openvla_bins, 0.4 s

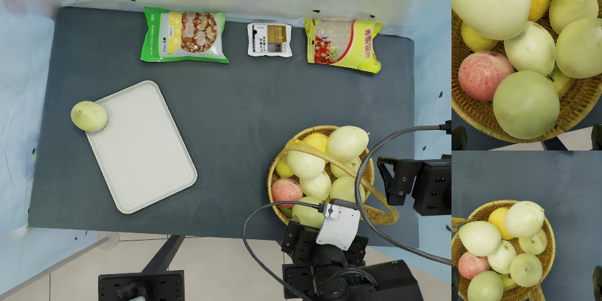R 289 18 410, -4 -37 93, 100 -4 3, 98. L 186 152 542, 17 -31 93, 97 20 -11, 91. Camera 711, 2 -10 -99

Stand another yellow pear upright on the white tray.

128 128 128 128 128 128 255 130 128 136 128 126 131 240
